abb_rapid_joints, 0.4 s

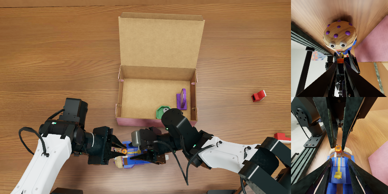R joints 46 93 27 27 -46 -24, 155 72 81, -12 89 -45, 99 9 -9, 36. L joints -7 71 36 -55 47 -90, 152 105 112, -9 -73 -68, 99 -13 0, 14. Camera 23 42 902, 35 -1 -94, -3 -100 0
T_ROB_R: MoveAbsJ [45.6,93.2,26.8,26.7,-45.9,-24.4], vmax, fine, tool0;
T_ROB_R: g_MoveTo 35.5;
T_ROB_L: MoveAbsJ [-7.2,71.0,36.1,-55.2,47.0,-90.4], vmax, fine, tool0;
T_ROB_L: g_MoveTo 14.1;

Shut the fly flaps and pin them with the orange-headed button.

T_ROB_R: MoveAbsJ [45.5,93.8,26.9,26.1,-45.4,-24.4], vmax, fine, tool0;
T_ROB_R: g_MoveTo 30.9;
T_ROB_L: MoveAbsJ [-7.1,71.9,35.1,-53.5,46.9,-90.0], vmax, fine, tool0;
T_ROB_L: g_MoveTo 0.0;
